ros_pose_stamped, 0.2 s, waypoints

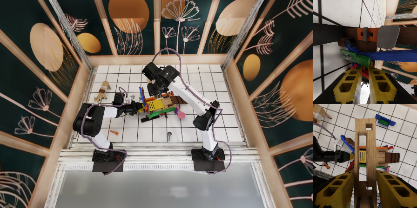R 306 10 268, 38 15 -91, 33 -94 -2, 42. L 303 103 69, 26 -86 -45, 14 -43 89, 10. Camera -182 3 951, 51 1 -86, -1 -100 -1
right_pose: {position: {x: 0.3061, y: 0.0096, z: 0.2679}, orientation: {x: -0.964, y: -0.163, z: -0.204, w: 0.045}}
right_gripper: {position: 0.0418}
left_pose: {position: {x: 0.3034, y: 0.1033, z: 0.0685}, orientation: {x: 0.842, y: 0.128, z: 0.072, w: 0.519}}
left_gripper: {position: 0.0104}

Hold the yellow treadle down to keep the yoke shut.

right_pose: {position: {x: 0.2873, y: 0.0649, z: 0.2585}, orientation: {x: -0.960, y: -0.127, z: -0.248, w: 0.036}}
right_gripper: {position: 0.0000}
left_gripper: {position: 0.0099}
